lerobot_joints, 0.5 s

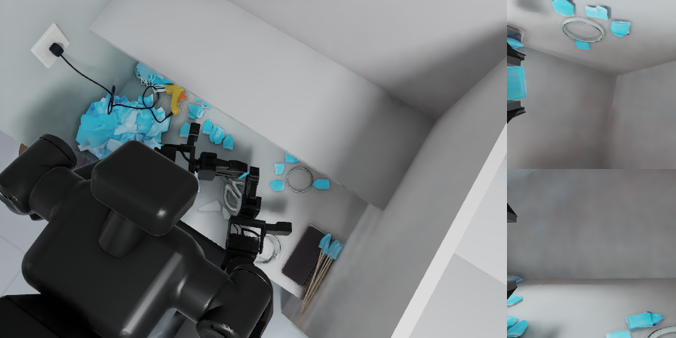R joints 32 -21 29 -112 -104 -7 9, 317 -62 149, 88 44 -19, -25 9 -96, 50. L joints 16 24 -26 -103 106 31 2, 309 -29 154, 47 -86 -20, 24 -10 97, 31. Camera 54 -233 1431, 21 13 -97, 54 -84 0
{"right_j1.pos": 32.0, "right_j2.pos": -21.4, "right_j3.pos": 28.9, "right_j4.pos": -112.0, "right_j5.pos": -103.9, "right_j6.pos": -6.7, "right_j7.pos": 9.1, "right_grip.pos": 47, "left_j1.pos": 15.7, "left_j2.pos": 24.1, "left_j3.pos": -25.9, "left_j4.pos": -103.2, "left_j5.pos": 105.8, "left_j6.pos": 30.9, "left_j7.pos": 2.4, "left_grip.pos": 29}

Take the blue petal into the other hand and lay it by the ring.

{"right_j1.pos": 31.7, "right_j2.pos": -21.5, "right_j3.pos": 28.9, "right_j4.pos": -111.7, "right_j5.pos": -104.1, "right_j6.pos": -6.0, "right_j7.pos": 9.6, "right_grip.pos": 8, "left_j1.pos": 15.7, "left_j2.pos": 24.1, "left_j3.pos": -25.9, "left_j4.pos": -103.2, "left_j5.pos": 105.8, "left_j6.pos": 30.9, "left_j7.pos": 2.4, "left_grip.pos": 0}
